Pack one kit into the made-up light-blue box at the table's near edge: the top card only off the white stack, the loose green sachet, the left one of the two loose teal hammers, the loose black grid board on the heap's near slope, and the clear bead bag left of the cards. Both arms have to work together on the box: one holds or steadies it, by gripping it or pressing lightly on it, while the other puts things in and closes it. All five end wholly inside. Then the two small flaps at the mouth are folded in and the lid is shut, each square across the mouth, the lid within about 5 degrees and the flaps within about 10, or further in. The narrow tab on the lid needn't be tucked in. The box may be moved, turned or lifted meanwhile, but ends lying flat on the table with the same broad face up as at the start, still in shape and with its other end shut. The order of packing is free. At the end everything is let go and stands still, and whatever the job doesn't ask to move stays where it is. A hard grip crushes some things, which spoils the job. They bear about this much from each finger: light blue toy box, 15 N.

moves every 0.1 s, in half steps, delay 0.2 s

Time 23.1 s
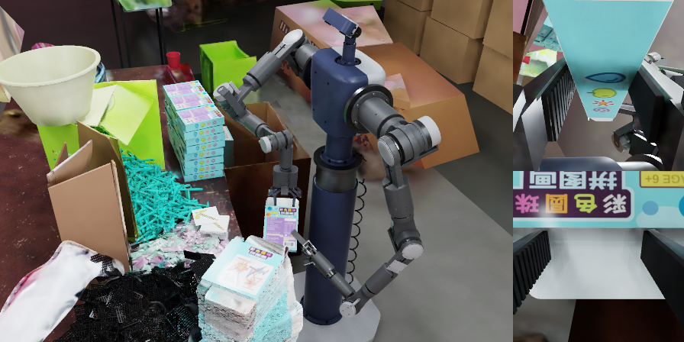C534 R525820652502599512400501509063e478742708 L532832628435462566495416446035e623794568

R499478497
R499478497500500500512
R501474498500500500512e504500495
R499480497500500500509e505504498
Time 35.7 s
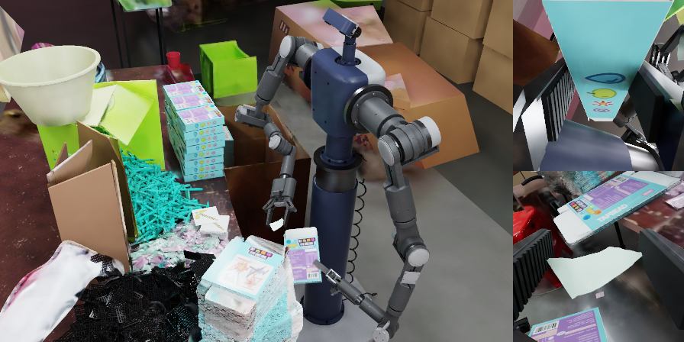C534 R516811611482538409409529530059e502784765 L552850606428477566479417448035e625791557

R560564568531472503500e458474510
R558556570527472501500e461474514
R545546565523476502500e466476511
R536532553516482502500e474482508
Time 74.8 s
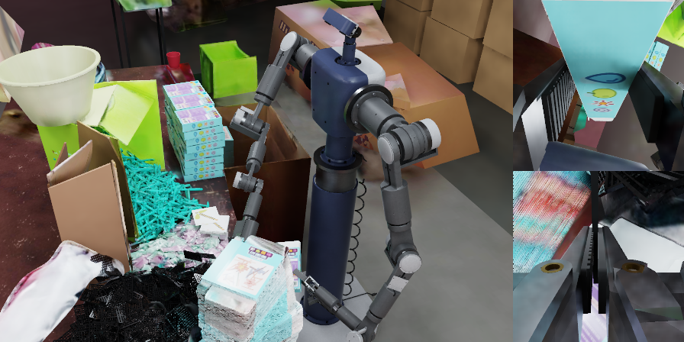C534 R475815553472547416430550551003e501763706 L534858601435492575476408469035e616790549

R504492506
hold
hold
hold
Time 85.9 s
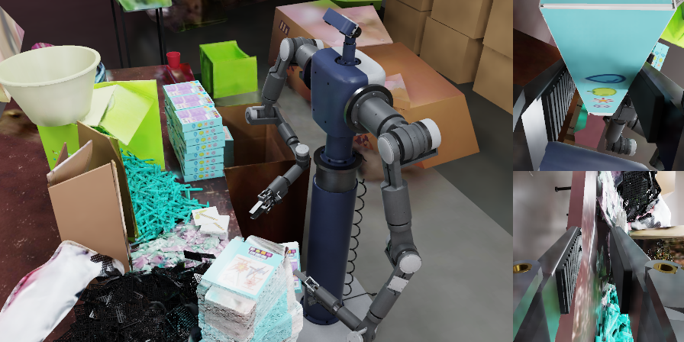C534 R490825647435518426483402491020e516787779 L534858600435492575475408469035e616790548

R362458529500558513500e525518418
R387462536499554508500e526514420
R434476525499534504500e517508447
R476490506499514502500e506502477
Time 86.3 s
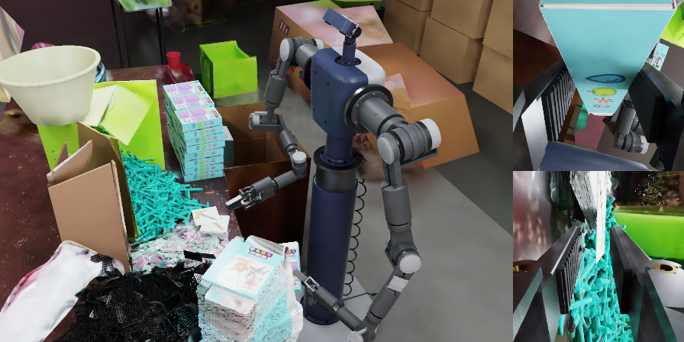C534 R466818653412512453489401495020e519790770 L534858600435492575475408469035e616790548

hold
hold
hold
hold
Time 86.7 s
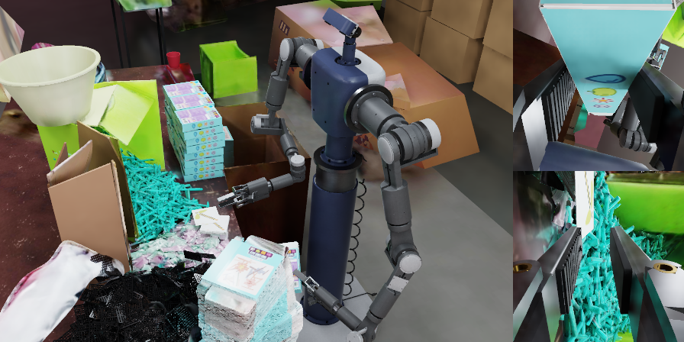C534 R460816655408511463490401496020e521791763 L534858600435492575475408469035e616790548

R498508493
R496516482
R495516479
R495516479498498499500
R497510486
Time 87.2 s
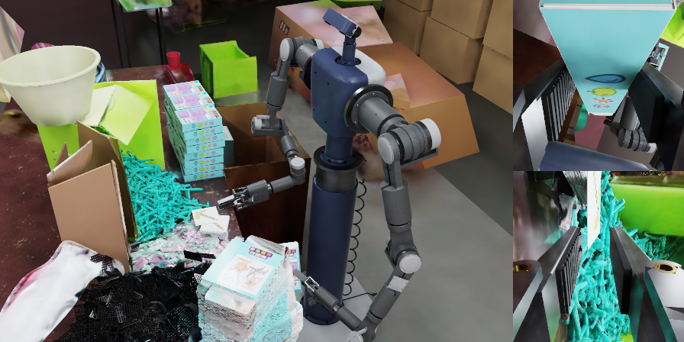C534 R460819653408511463490401495020e522791761 L534858600435492575475408469035e616790548

R490502492
R482500491
R479500493
R481500493
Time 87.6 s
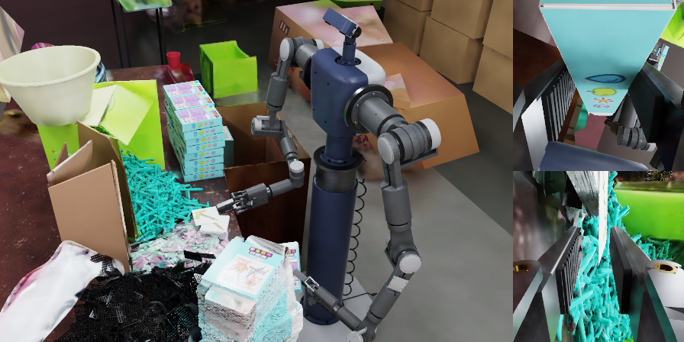C534 R459821650408511462490401496020e522791759 L534858600435492575475408469035e616790548

R483500494
R489500496
R492500497500500500496
R494500498
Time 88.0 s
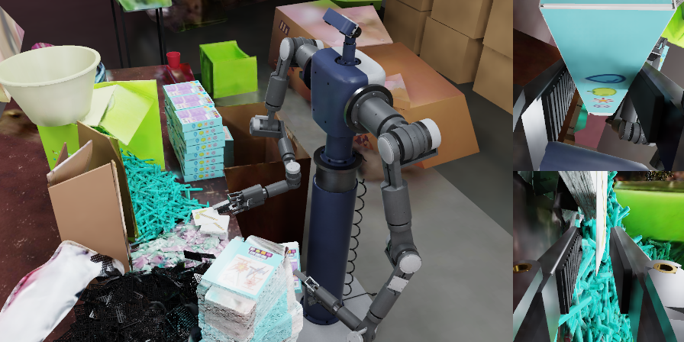C534 R455821649408511462490401496020e520790758 L534858600435492575475408469035e616790548

R496500499500500500480
R498500499500500500483
R498500499500502500495
hold
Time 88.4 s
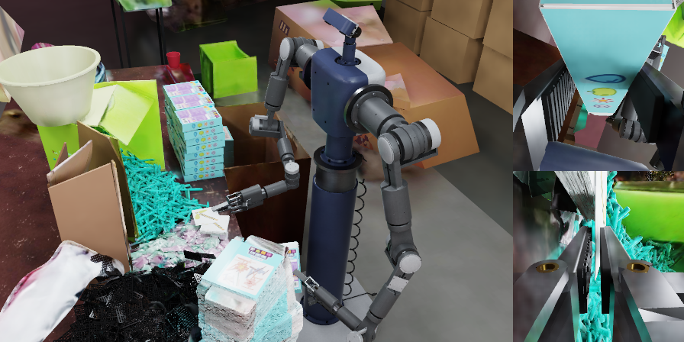C534 R454821648408511462490401496003e519790757 L534858600435492575475408469035e616790548

hold
hold
R499490502
R500480500
R498476506
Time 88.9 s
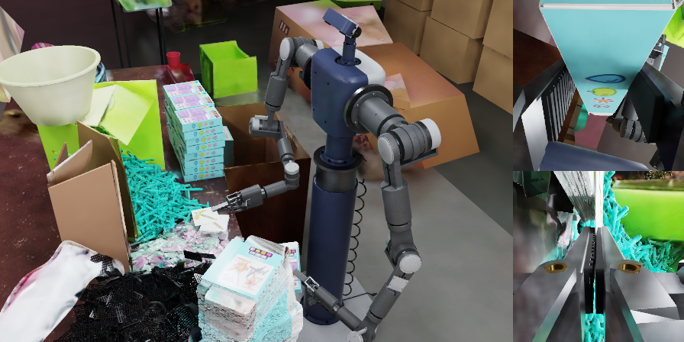C534 R454820648408511463490401496001e519790757 L534858600435492575475408469035e616790548

R496474511
R493474513
R495486507
R497496501
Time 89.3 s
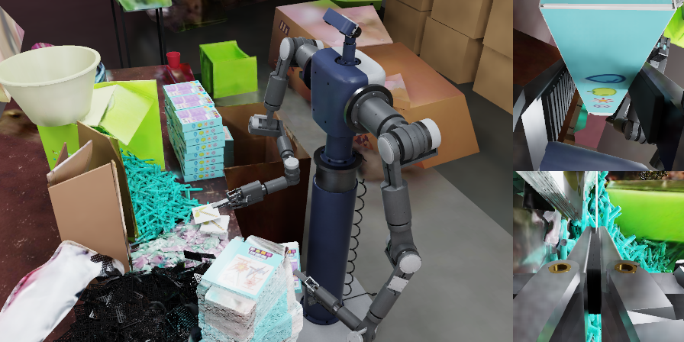C534 R454816649408512463489401496000e519790758 L534858600435492575475408469035e616790548

hold
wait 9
R509496493497494503500e494498511
R536484477488476509500e485496531
R573480462483458513500e474490554
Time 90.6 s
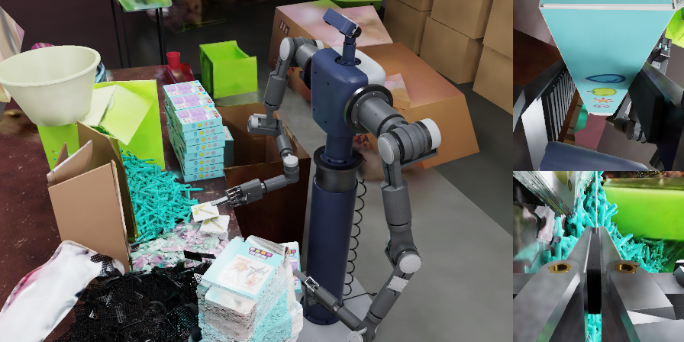C534 R454814649408511462490401497000e517790761 L534858600435492575475408469035e616790548

R609490463481446512500e468486567
R631504473485442507500e467482569
R623516489493448502500e471482562
R583516500498466499500e481486540
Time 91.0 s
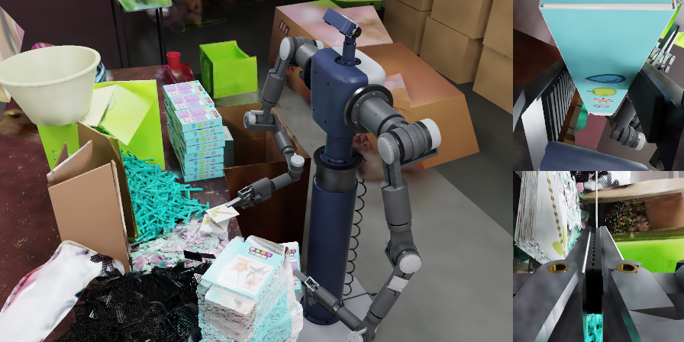C534 R472811641425497434495401510000e513788770 L534858600435492575475408469035e616790548

R530510506500488500500e492494516
R506504502
hold
hold
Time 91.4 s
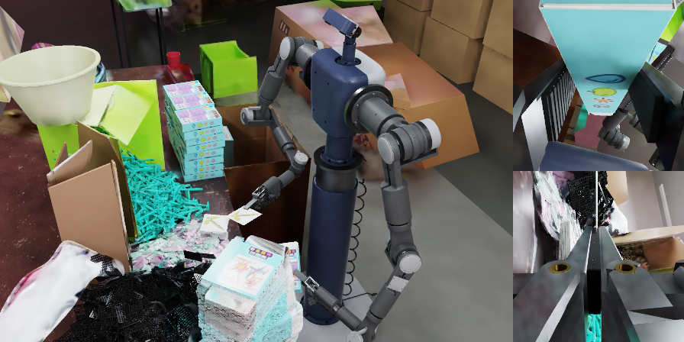C534 R486812640440495420493401511000e509785778 L534858600435492575475408469035e616790548

hold
R510502497500494500500e494496504
R534512489499478497500e476486515
R562532488503458492500e454472528
R584556503512446491500e436458541
R589582530519444488500e430448547
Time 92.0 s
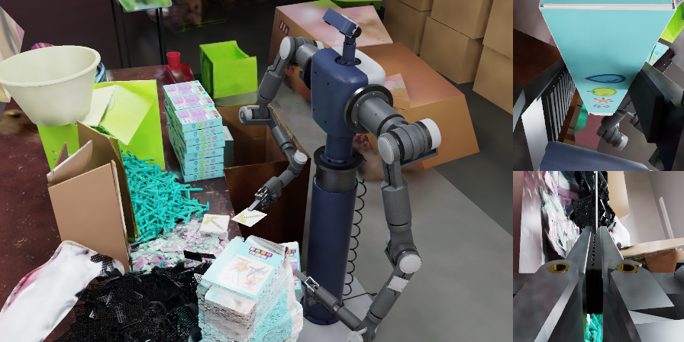C534 R493814638451496413489401511000e505783780 L534858600435492575475408469035e616790548

R583600558527446484500e434444548
R566604577533454486500e441444547
R542590579531468490500e455452537
R518556555519482494500e473470522
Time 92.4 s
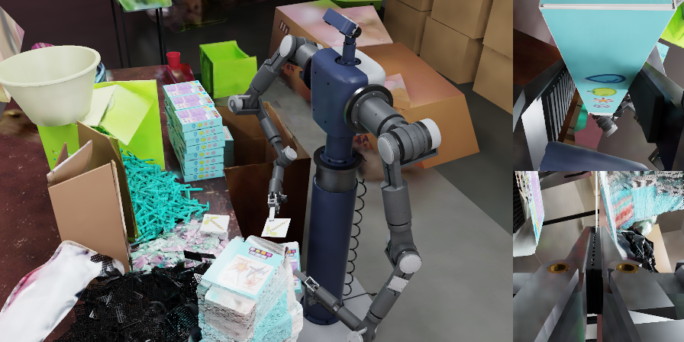C534 R513832645491514401476404489000e493774788 L534858600435492575475408469035e616790548

R502520524507494498500e488488509
R498504506
hold
hold
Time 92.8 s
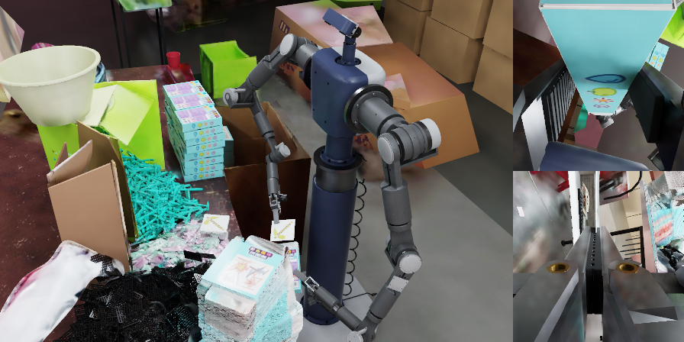C534 R517842654504526403474407474000e487768793 L534858600435492575475408469035e616790548

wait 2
R500504489
R502508477
R501512475
R502510471
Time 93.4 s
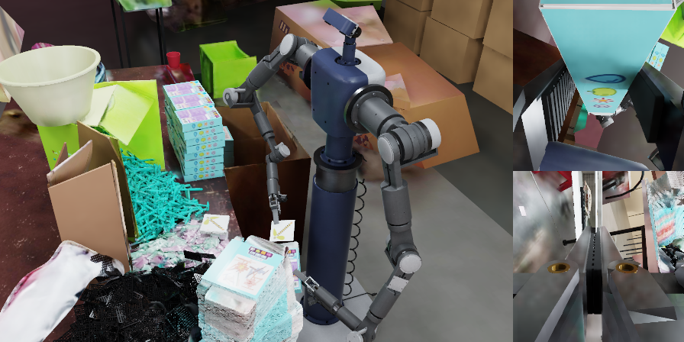C534 R517844653504526404474407474000e487768792 L534858600435492575475408469035e616790548

R501510473
R502508475
R501506473
R501506473
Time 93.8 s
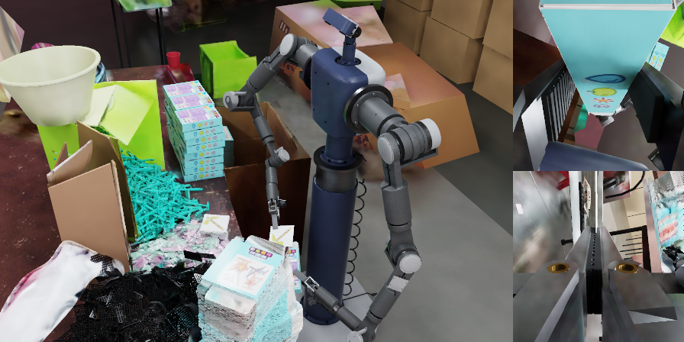C534 R516845648504526404475407474000e488771787 L534858600435492575475408469035e616790548

R502506471
R502508471
R502508471
R502506475
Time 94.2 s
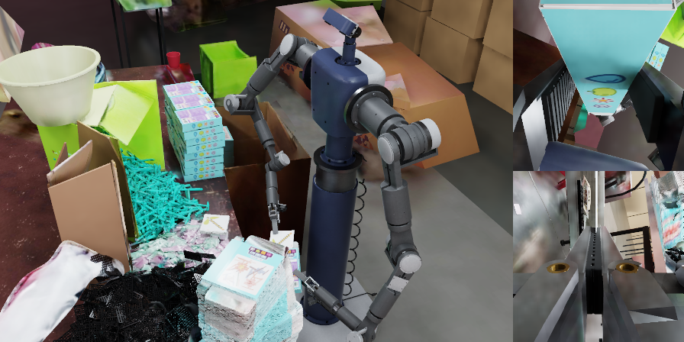C534 R516847642504526404476407474000e489773782 L534858600435492575475408469035e616790548

R502506475
R501508473
R502508471
R502508471
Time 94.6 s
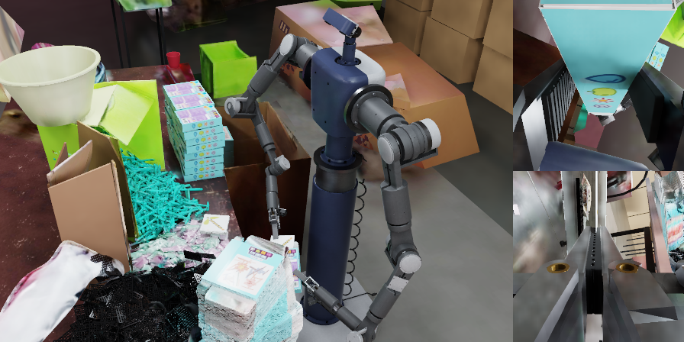C534 R516849638504526404475407474000e490775778 L534858600435492575475408469035e616790548

R502508471
R501506473
R501506475
R501506473
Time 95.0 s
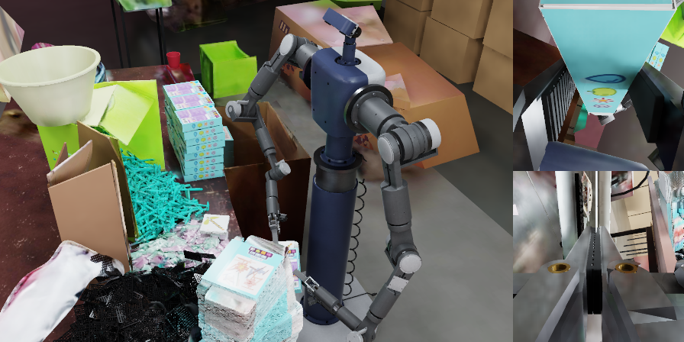C534 R516851632503526404475407474000e491777773 L534858600435492575475408469035e616790548

R502506471
R502506471
R502508471
R503506474
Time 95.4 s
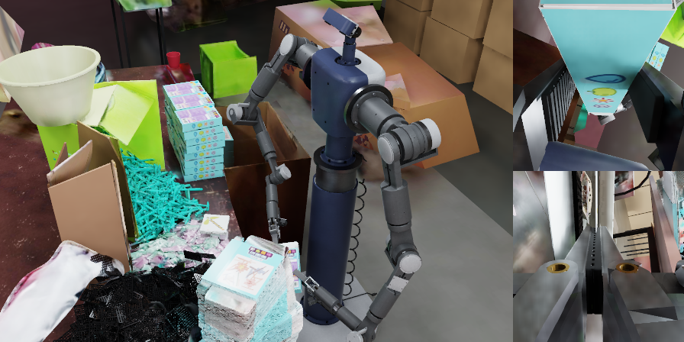C534 R516853627503526404475407474000e492778768 L534858600435492575475408469035e616790548

R504504482
R502506488
R502504494499500502514
R503500499499500502509
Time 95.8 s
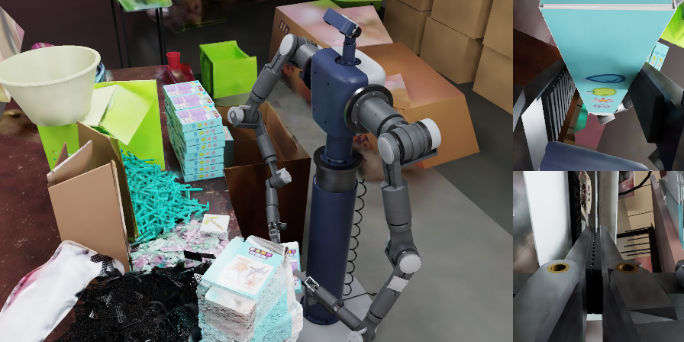C534 R516855622503526404475407474000e493779763 L534858600435492575475408469035e616790548

R503500499500500500506
hold
hold
hold
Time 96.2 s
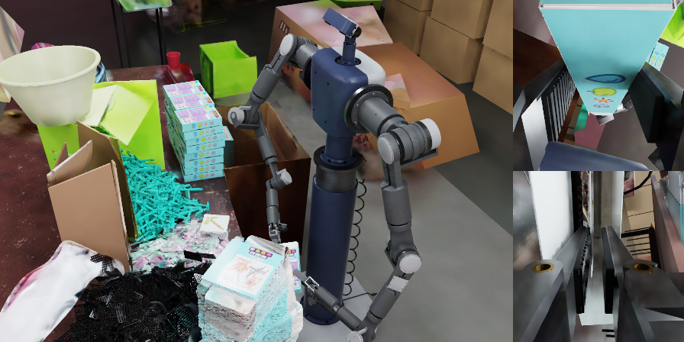C534 R516855622503526404475407474008e493779762 L534858600435492575475408469035e616790548

R500496511
R500492523
R501490526
R498494529
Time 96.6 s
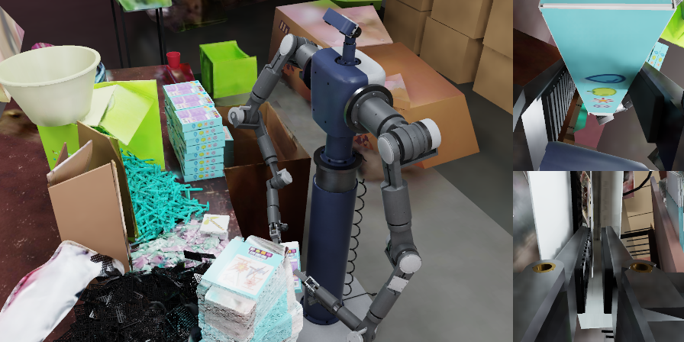C534 R517854622504526403476407474007e493779763 L534858600435492575476408469035e616790548

R497494526
R498486516500500500513
R499476508500500500513
R497472508500500500509
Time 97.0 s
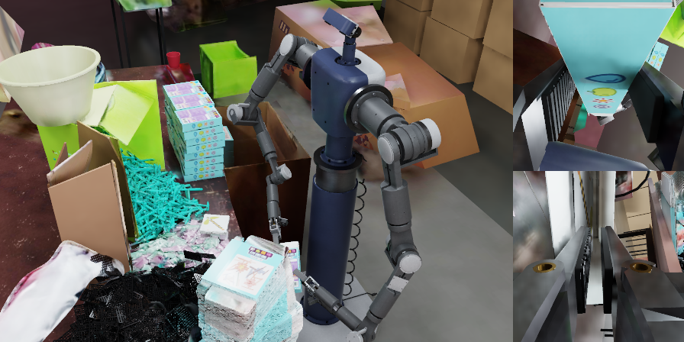C534 R517852627504526403476406474009e492778769 L534858600435492575476408469035e616790548

R497472508
R496480505
R497480508501502498540
R498478512500500500540
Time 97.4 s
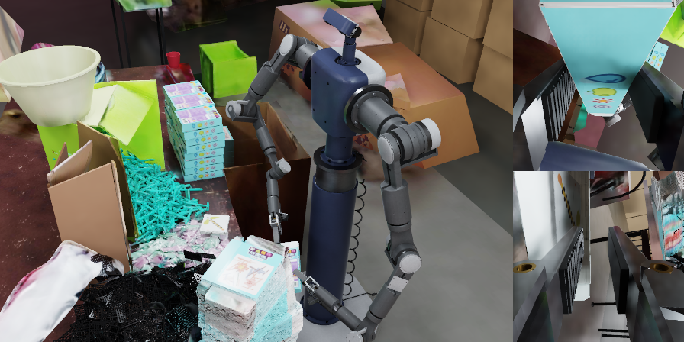C534 R517846629504525403476406474018e491777773 L534858600435492575476408469035e616790548

R496474511500500500540
R498476512500500500525
R497484508501502498514
R499496504500500500506
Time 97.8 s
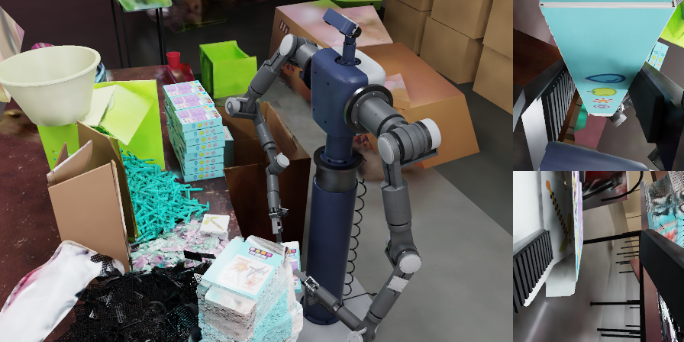C534 R517841631504526403476406474065e491776778 L534858600435492575476408469035e616790548

hold
hold
hold
hold
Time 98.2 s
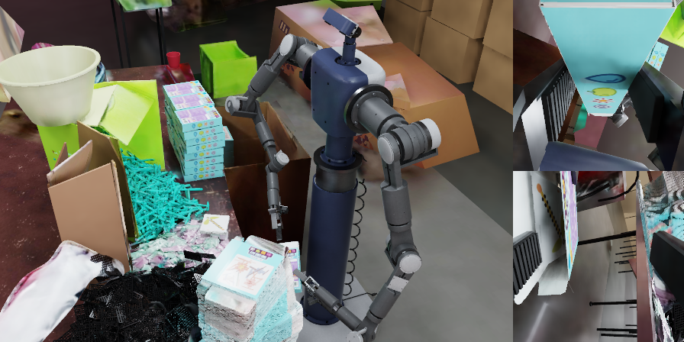C534 R517839631504525403475406475073e491775779 L534858600435492575476408469035e616790548

hold
hold
R492492497499504497500e504502501
R477472492493514489500e509506503
R458448487484528479500e518512504
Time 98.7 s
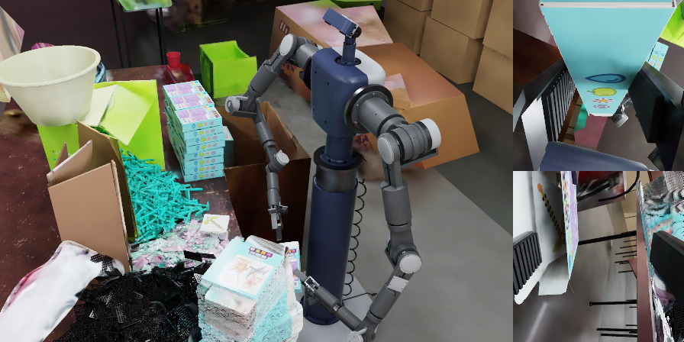C534 R517840631504525403475407475073e491776780 L534858600435492575476408469035e616790548

R441430492476538472500e526516505
R427420502470544466500e532518505
R415418516467548463500e536518506
R411422536467548463500e537518509
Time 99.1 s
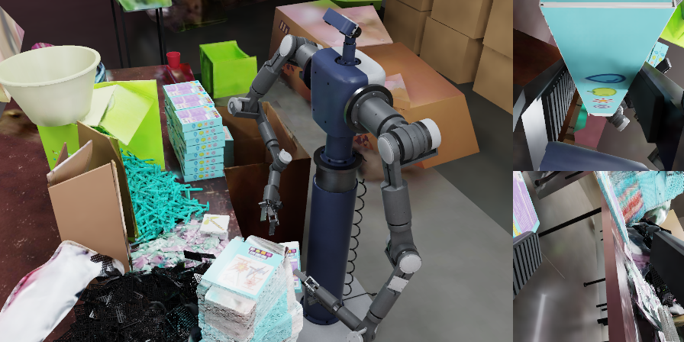C534 R502825630479510403452412501073e496778781 L534858600435492575476408469035e616790548

R411432553466548464500e537518509
R418446562467546467500e536516506
R435462562472538473500e530514504
R453474553478528479500e524510504
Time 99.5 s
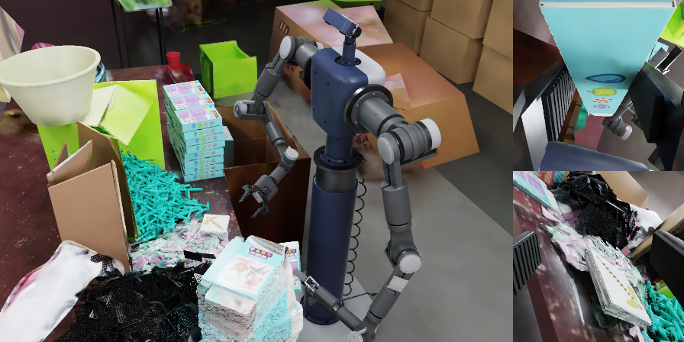C534 R484811639449497414440430538073e502781782 L534858600435492575476408469035e616790548

R473488533487516489500e514506503
R492496512495506496500e506502500
hold
hold
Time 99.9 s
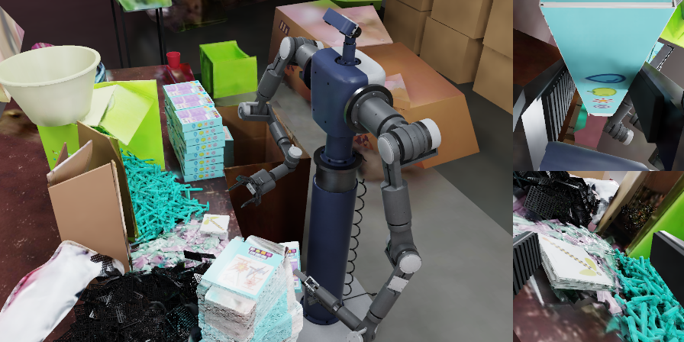C534 R475806648434493425441444558073e506783783 L534858600435492575476408469035e616790548

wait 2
R474502501494510494500e507506486
R412506513479538475500e523522447
R362522535465568456500e546534402
R365550562457586442500e562534374
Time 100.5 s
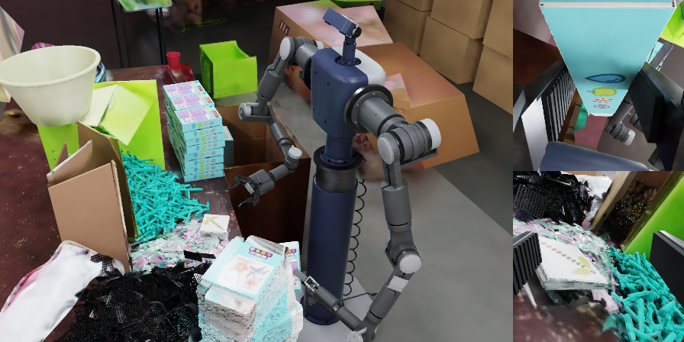C534 R469806650427493432443451566073e508784779 L534858600435492575476408469035e616790548

R410578578456590440500e568524365
R467586573464580447500e560512379
R504560542479550465500e541504421
R509520510492518487500e518500468
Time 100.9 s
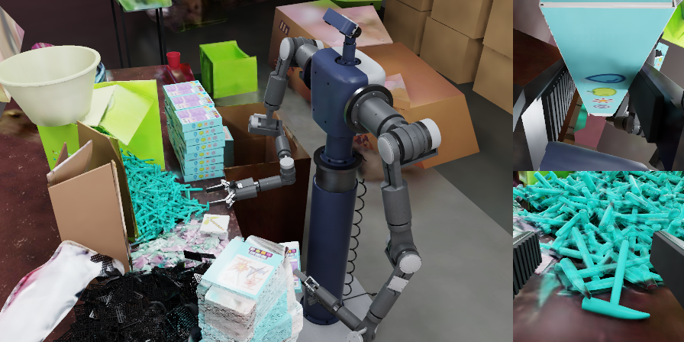C534 R445819665402517487486493599073e519790757 L534858600435492575476408469035e616790548

R503502499
hold
hold
hold
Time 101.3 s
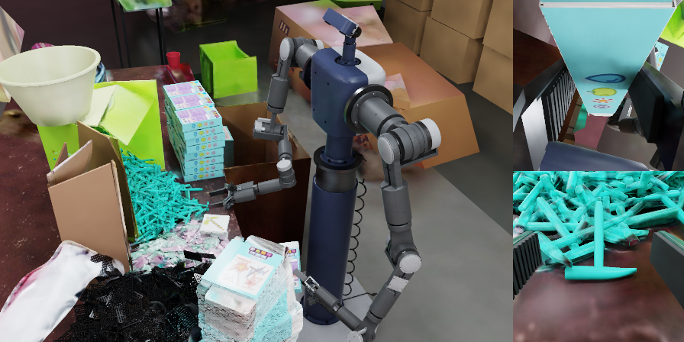C534 R446825669404527500500500600073e524791748 L534858600435492575476408469035e616790548

hold
R495510502
R490522505
R489524507
R492520506
R495510502
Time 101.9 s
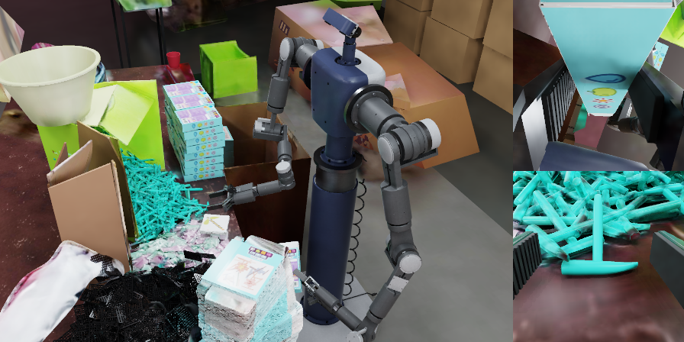C534 R445827669404527500500500600073e524791748 L534858600435492575476408469035e616790548

R491508501
R487510502
R491506501
R497504501
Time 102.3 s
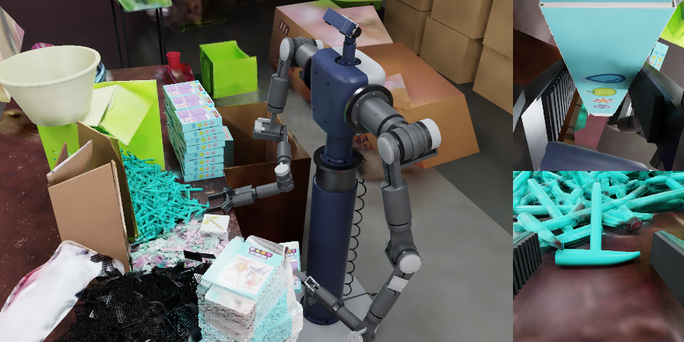C534 R444831669404528500500500600073e523791748 L534858600435492575476408469035e616790548

R500504500
R500502500500502500493
R500502500500502500493
R500502500500500500487
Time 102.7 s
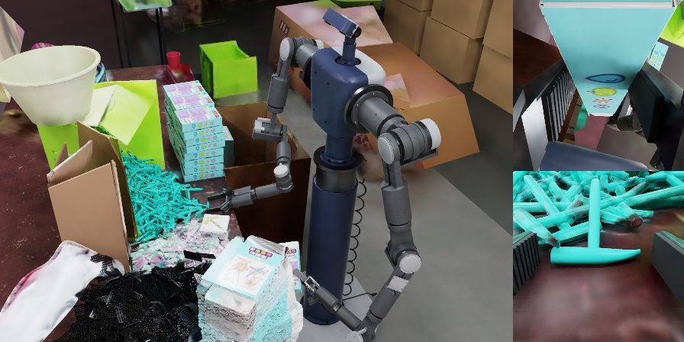C534 R444831670404528501501500600073e523790748 L534858600435492575476408469035e616790548

R500500500500500500487
R500502500500500500487
R500502500500500500491
R500500500500500500493
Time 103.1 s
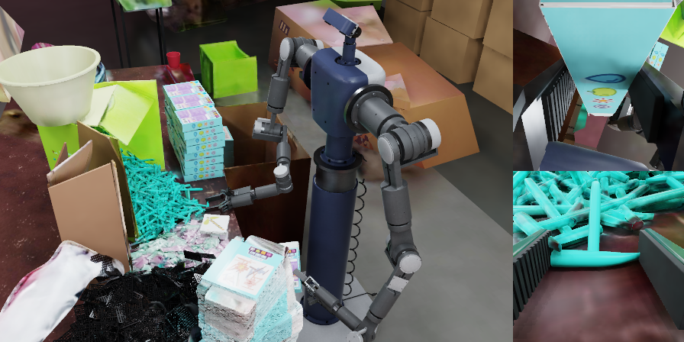C534 R443831669404527501501500600058e523790747 L534858600435492575476408469035e616790548

R500500500498500499493
R500488500
R500478500
R500484500
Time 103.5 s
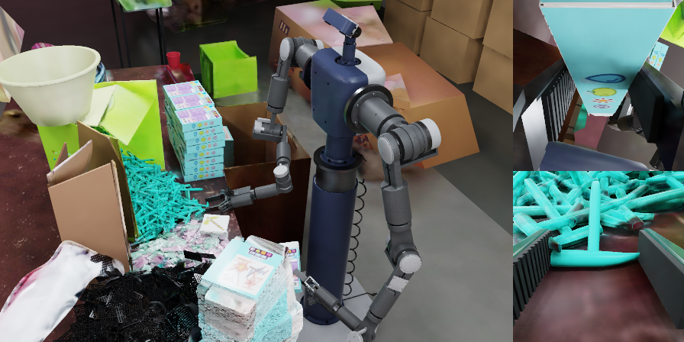C534 R443831669404528501501501600058e523790748 L534858600435492575476408469035e616790548

R502484505
R504476508
R506474508
R504482506
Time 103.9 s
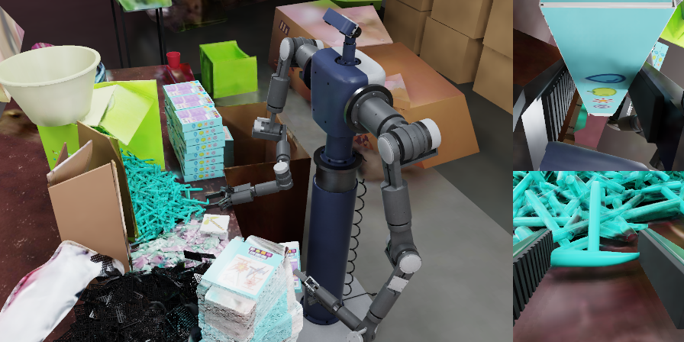C534 R443827670404528501501501600058e523790749 L534858600435492575476408469035e616790548

R501494503
hold
hold
hold
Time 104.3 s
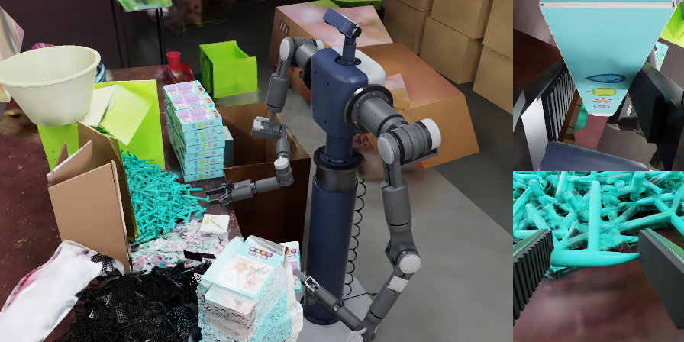C534 R444824671404527501502501600058e522791751 L534858600435492575476408469035e616790548

R503498492502492501490e498500512
R513492475506476506490e498504540
R533488455510456512490e500504572
R567488443514438514490e500500602
R603488443516430514490e500494619
R633490454516430514490e502486620
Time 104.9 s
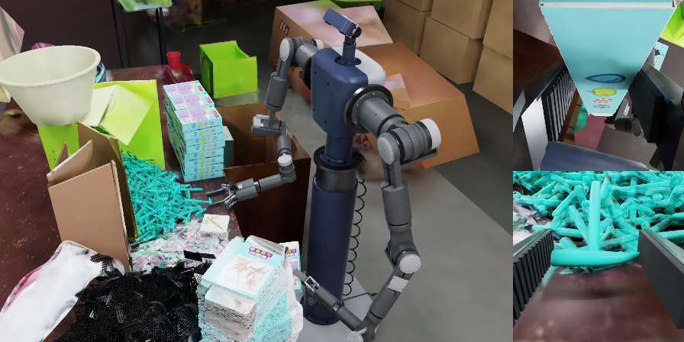C534 R449821662405522478476495597058e522791761 L534858600435492575476408469035e616790548

R646490467513436511490e501480609
R629492485512448508490e501478587
R582496497506468506490e499484555
R530500504502490501490e501494522
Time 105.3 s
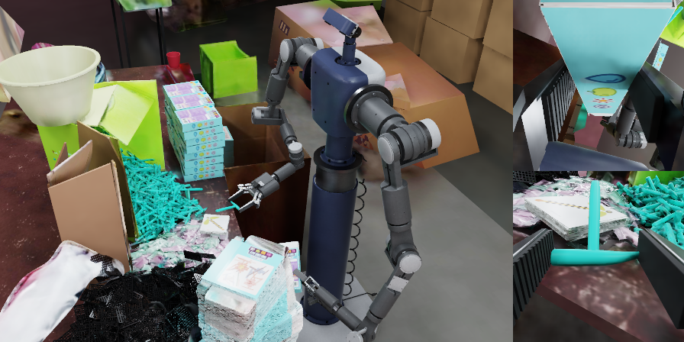C534 R477818651426518436433481572058e522788782 L534858600435492575476408469035e616790548

R505502504
hold
hold
hold
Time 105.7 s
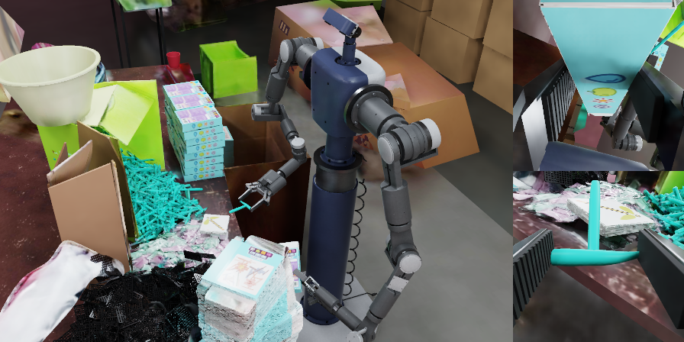C534 R485817651432518429427479565058e522787789 L534858600435492575476408469035e616790548

R503506497500498500490e496500501
R515520488504492495490e487496502
R529538479508484490490e474492501
R539550476509478486490e459488502
R549558475511472483490e448482503
R559562479512468479490e441478504
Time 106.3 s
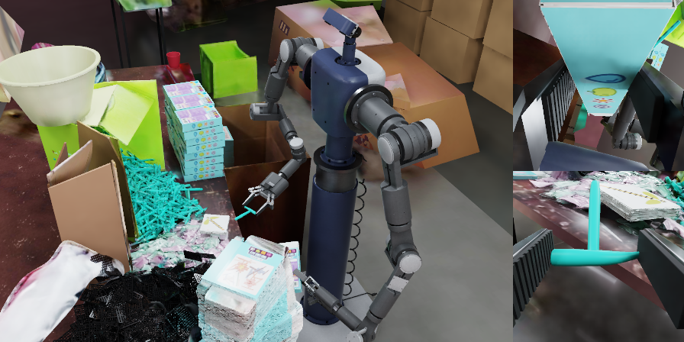C534 R491824648439525425420482558058e519786789 L534858600435492575476408469035e616790548

R564562487513468477490e437474503
R565554496513468477490e435470502
R565544502511468476490e435468502
R558532510507474475490e437464503
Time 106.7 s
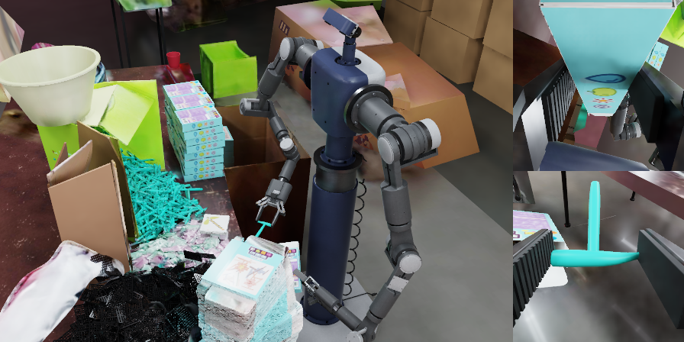C534 R506838644465541416407494535058e507781789 L534858600435492575476408469035e616790548

R552522516507476475490e443464505
R545510518504478476490e449464507
R529500519503486480490e456466505
R522496516504490484490e463472504
